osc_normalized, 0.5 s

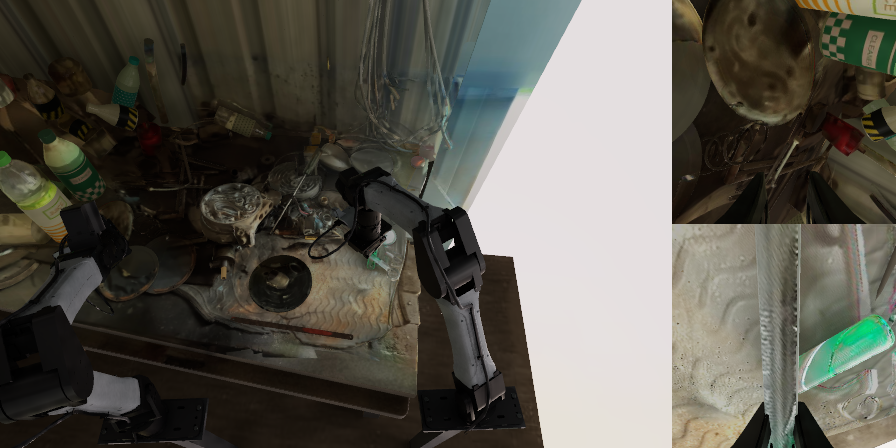R 362 -140 63, -7 -4 -100, 66 -75 -1, 13. L 381 469 156, 69 36 -63, 47 44 76, 22. Camera -149 -49 940, 56 -1 -83, -3 -100 -1

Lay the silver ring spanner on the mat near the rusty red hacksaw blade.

[-0.420, 0.087, -0.057, 0.047, -0.023, 0.530, 0.88, 0.001, 0.000, 0.002, 0.002, -0.006, 0.000, 0.55]
